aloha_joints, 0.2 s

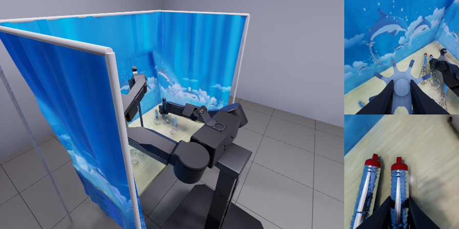R joints -55 22 40 -51 -60 -48 46, 778 -343 18, 54 -18 -82, -58 -79 -21, 25. L joints 101 -13 -78 81 85 41 -59, 708 -42 405, 69 -37 -62, -47 -88 1, 25. Torso joints 120. Base. Camera -108 569 871, 53 -63 -56, -76 -64 0
[1.759, -0.229, -1.359, 1.417, 1.489, 0.710, -1.026, 0.25, -0.952, 0.391, 0.694, -0.884, -1.047, -0.834, 0.808, 0.25, 0.120, 0.000, 0.000, 0.000]

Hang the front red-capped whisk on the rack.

[1.758, -0.231, -1.358, 1.417, 1.490, 0.695, -1.025, 0.19, -0.959, 0.398, 0.700, -0.902, -1.041, -0.848, 0.825, 0.01, 0.120, 0.000, 0.000, 0.000]
